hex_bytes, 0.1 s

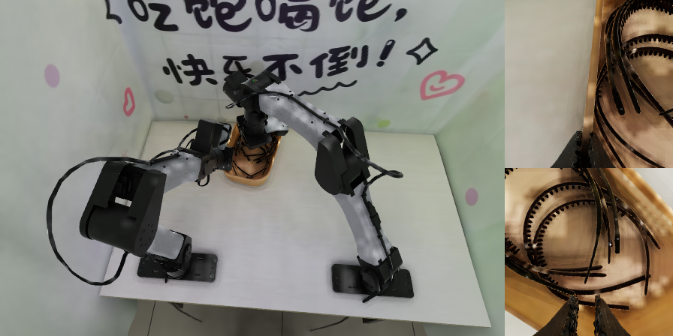R 4 735 521, -5 100 8, 38 10 -92, 14. L -81 772 510, 20 77 60, 97 -8 -22, 6. Camera 824, 1 86 51, 100 -1 0

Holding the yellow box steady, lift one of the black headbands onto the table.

7F87F28567FA80380FDDB800800800800800800F5F
